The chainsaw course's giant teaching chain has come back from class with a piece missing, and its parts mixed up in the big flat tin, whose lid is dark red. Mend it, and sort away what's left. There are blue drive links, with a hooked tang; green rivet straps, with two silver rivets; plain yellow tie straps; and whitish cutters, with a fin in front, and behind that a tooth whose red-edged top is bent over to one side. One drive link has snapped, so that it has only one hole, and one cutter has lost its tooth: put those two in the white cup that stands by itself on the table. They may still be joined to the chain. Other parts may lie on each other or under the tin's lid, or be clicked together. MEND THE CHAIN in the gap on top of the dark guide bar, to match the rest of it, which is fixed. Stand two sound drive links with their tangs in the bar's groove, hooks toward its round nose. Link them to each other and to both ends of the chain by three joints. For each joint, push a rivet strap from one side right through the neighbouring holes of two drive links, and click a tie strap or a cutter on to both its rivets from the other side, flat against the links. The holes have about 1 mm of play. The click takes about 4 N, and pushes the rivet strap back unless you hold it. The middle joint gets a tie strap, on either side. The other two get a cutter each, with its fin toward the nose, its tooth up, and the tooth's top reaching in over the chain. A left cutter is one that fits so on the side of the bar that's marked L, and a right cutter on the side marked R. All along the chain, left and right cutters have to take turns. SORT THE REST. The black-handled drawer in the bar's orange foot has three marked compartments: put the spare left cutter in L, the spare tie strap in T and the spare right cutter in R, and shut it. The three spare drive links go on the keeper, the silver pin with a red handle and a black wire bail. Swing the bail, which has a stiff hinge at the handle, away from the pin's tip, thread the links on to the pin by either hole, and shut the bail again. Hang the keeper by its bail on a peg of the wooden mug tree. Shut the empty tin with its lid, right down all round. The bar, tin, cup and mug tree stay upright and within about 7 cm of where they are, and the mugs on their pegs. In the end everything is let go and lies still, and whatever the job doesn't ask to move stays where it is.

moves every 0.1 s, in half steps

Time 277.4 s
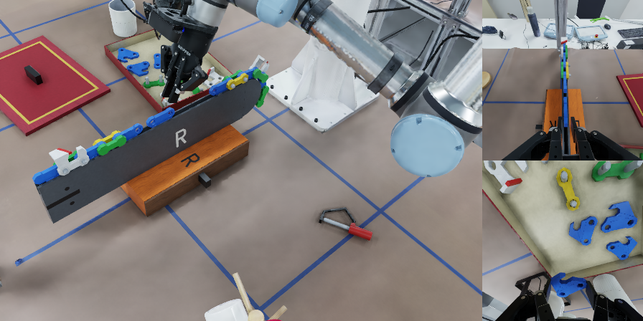C548 R450704565490588546402500478067 L465667438465588468433500575020

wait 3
L500500500503500500500
L499500502508500499500
L499498502518498500500
L499496504528498501500
L502492507540496500500
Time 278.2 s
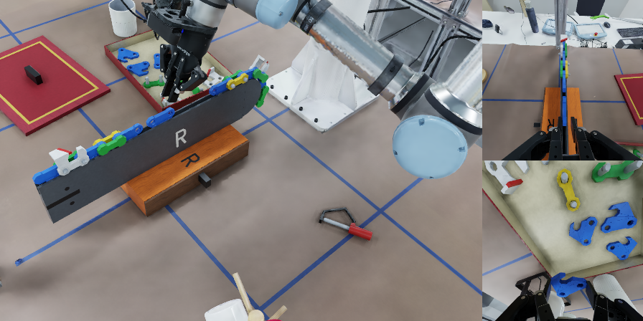C548 R450704565490588546402500478067 L465667438465590474433495574020

L505484512550498501500
L508472518558498500500
L513458522564502500500
L519442524568504498500
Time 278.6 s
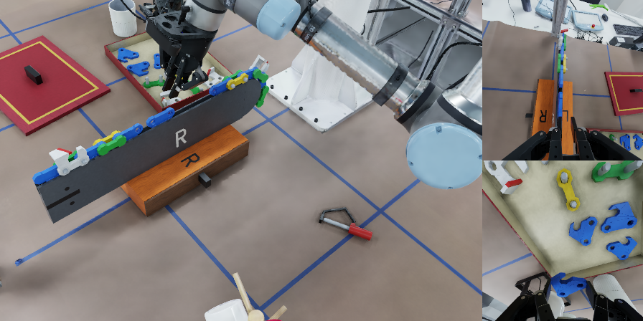C548 R450704565490588546402500478067 L466664440465593495432478570020

L527426526571508498500
L539412526571510495500
L550398525569514497500
L563390523566518494500
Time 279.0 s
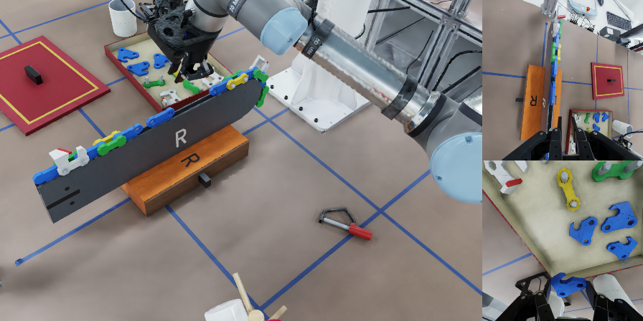C548 R450704565490588546402500478067 L470654444466591524435459563020

L572386518561520494500
L579388513556522493500
L581394507548522494500
L577406503541520493500
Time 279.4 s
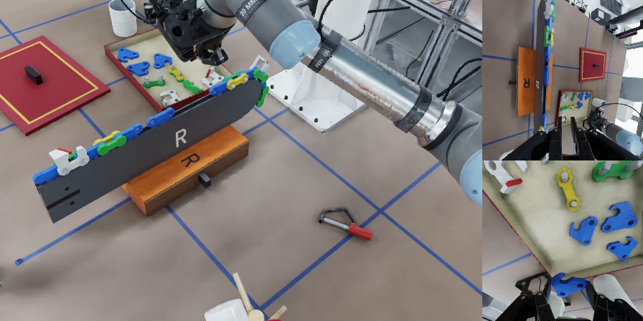C548 R450704565490588546402500478067 L477642446471584546438447558020

L567422500531518495500
L552442498522514496500
L534462498514508496500
L521478497507504498500
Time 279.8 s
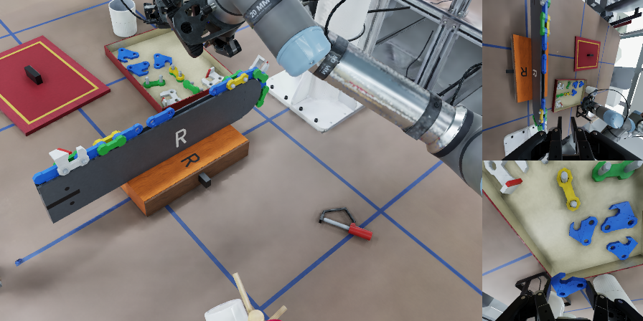C548 R450704565490588546402500478067 L485633446477578558441441555020

L511490499
L507496498
hold
hold
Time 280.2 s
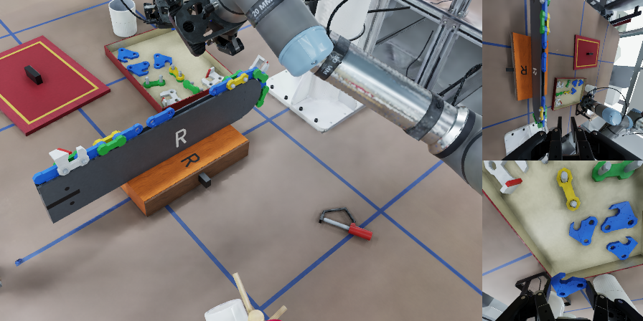C548 R450704565490588546402500478067 L486632446477577559441441555020

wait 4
R500500497
R502502486495494496490
R505506467492486491490
R509510441485476487490
R514514417477464480490
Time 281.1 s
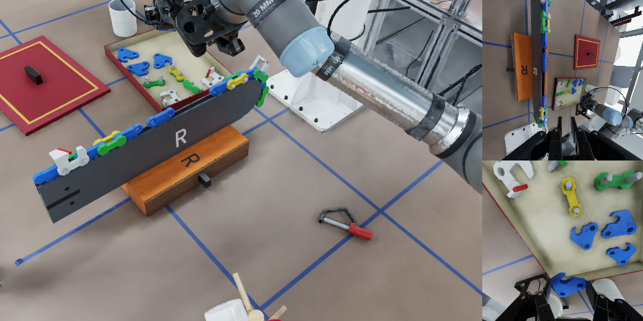C548 R450704562491590543404503473067 L486632445477577559441441555020

R520516392470452477490
R524514369464442474490
R529510348458430472490
R535504329453422472490
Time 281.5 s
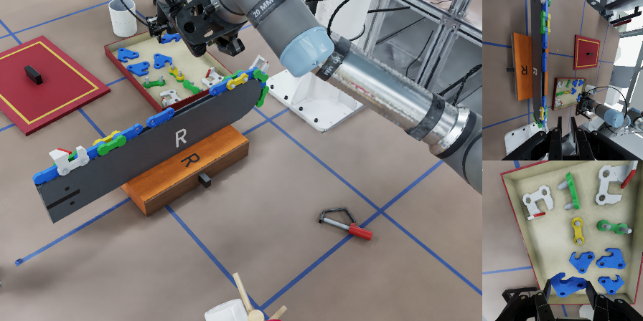C548 R453706548493596528413507451067 L486632445477577559441441555020

R541494313446412474490
R544482300440406477490
R549466291436400482490
R553450284431394488490
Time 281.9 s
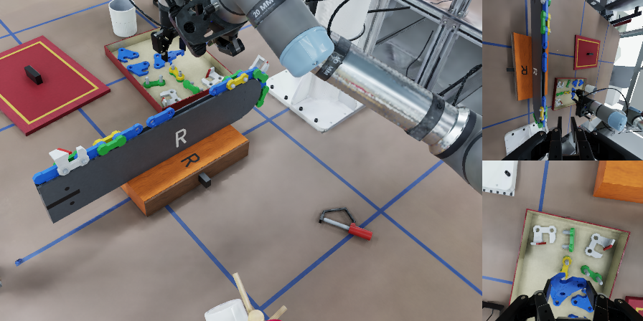C548 R459705524497600502439500421067 L486632445477577559441441555020

R557434282427392492490
R560418282423390500490
R562400289420390507490
R563386297416392514490
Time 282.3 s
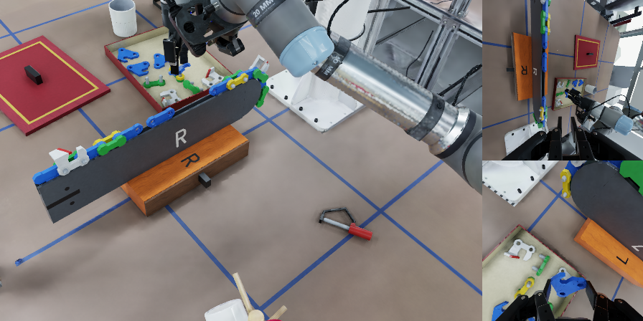C548 R465697501505597475474477406067 L486632445477577559441441555020

R562370307413396520490
R560360322411402526490
R560350337411408532490
R555346354410416536490
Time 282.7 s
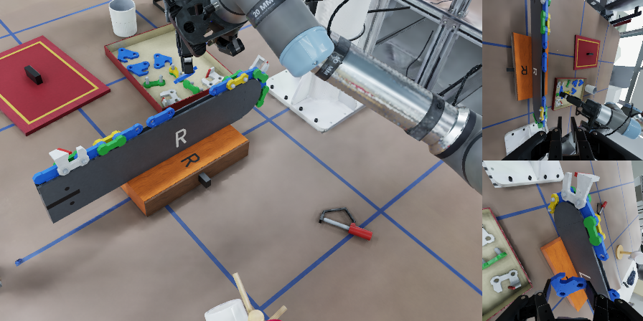C548 R473680476516580443521441423067 L486632445477577559441441555020

R552344373413424539490
R546346392416432541490
R542350409419440541490
R536358425425448541490
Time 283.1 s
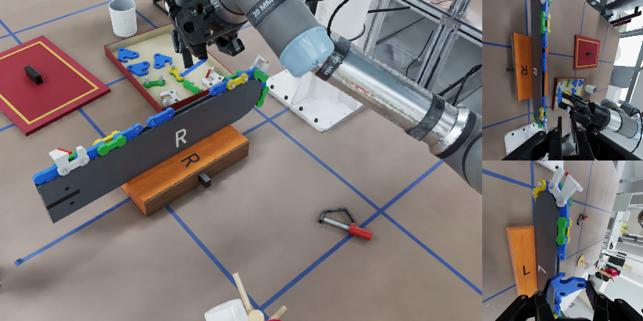C548 R480661462525560424551425458067 L486632445477577559441441555020

R531370440430456537490
R525384453439464534490
R520402465448470529490
R515422473459478523490
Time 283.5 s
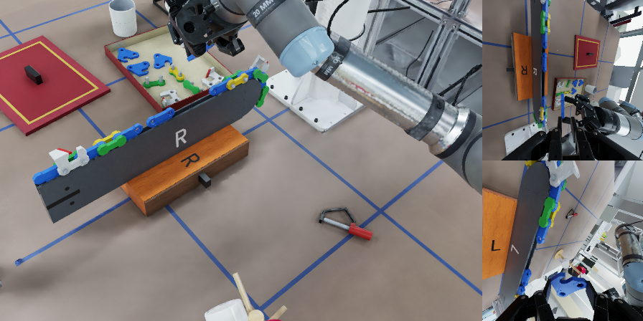C548 R483647455531542415567426488067 L486632445477577559441441555020

R510444482470484516490
R506464490481490510490
R502480494489496506490
R501490496495498503490
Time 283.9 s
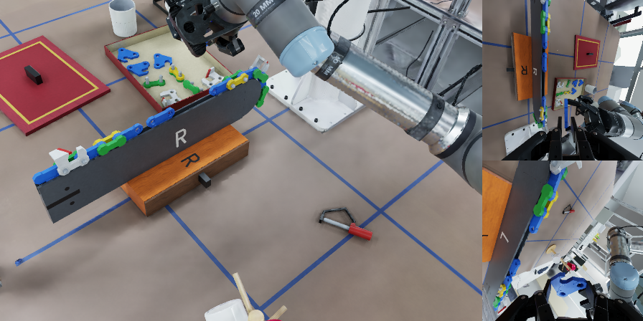C548 R484642454534536413571429498067 L486632445477577559441441555020

R500494497
hold
hold
hold
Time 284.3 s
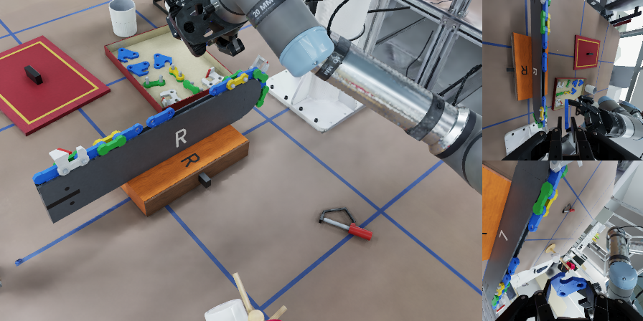C548 R484641453534535413571430499067 L486632445477577559441441555020

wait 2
L498506506502502501500
L495510512
L493514515
L493516518
L493516518
